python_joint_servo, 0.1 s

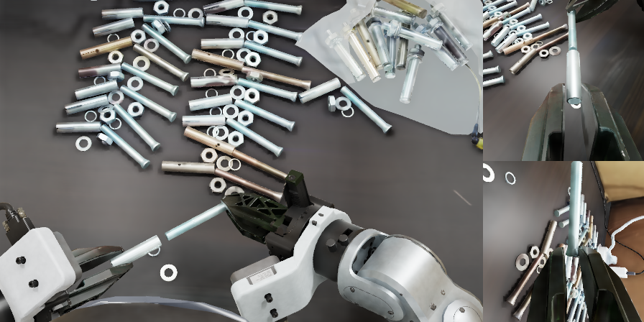R joints -22 -26 19 -13 -43 -24 45, 257 3 92, 38 79 -49, 49 28 83, 10. L joints 19 70 -4 -40 -43 10 -19, 195 101 102, 51 -72 -47, -81 -58 0, 10. Camera 85 -19 759, 31 3 -95, 9 -100 0
right.servo_j([-0.382, -0.461, 0.334, -0.223, -0.758, -0.418, 0.786])
right.gripper.move(0.010)
left.servo_j([0.335, 1.222, -0.062, -0.697, -0.751, 0.182, -0.327])
left.gripper.move(0.010)

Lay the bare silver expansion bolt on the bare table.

right.servo_j([-0.335, -0.431, 0.307, -0.282, -0.700, -0.303, 0.881])
right.gripper.move(0.000)
left.gripper.move(0.000)
